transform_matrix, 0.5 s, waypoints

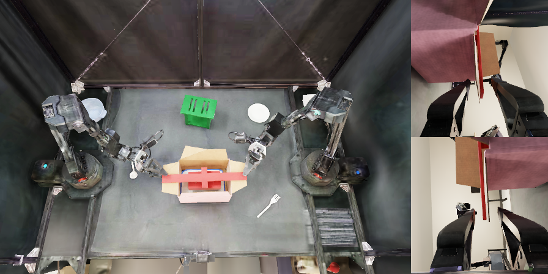R -40 -154 119, -80 59 -1, 0 -2 -100, 31. L -40 135 122, -44 -90 -1, 0 -2 100, 31. Camera -308 4 1033, 42 -2 -91, -2 -100 1
right matrix: 0.595 0.000 -0.804 -0.040 0.803 -0.024 0.595 -0.154 -0.019 -1.000 -0.015 0.119; gripper: 0.031
left matrix: 0.898 0.005 -0.440 -0.040 -0.440 -0.016 -0.898 0.135 -0.011 1.000 -0.012 0.122; gripper: 0.031

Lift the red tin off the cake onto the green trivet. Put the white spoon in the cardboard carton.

right matrix: 0.293 0.321 -0.901 -0.046 0.954 -0.028 0.300 -0.219 0.071 -0.947 -0.314 0.154; gripper: 0.040
left matrix: 0.935 -0.044 -0.352 0.020 -0.354 -0.042 -0.934 0.154 0.027 0.998 -0.055 0.122; gripper: 0.032
